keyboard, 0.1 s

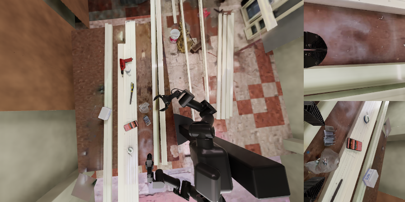R 41 967 32, -71 57 -41, -51 -1 86, 105. L -26 1150 -516, -1 94 34, 100 1 2, 0. Camera 1231, 0 100 8, 100 0 0

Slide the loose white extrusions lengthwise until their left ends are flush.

R> f21 w20 e3 l3
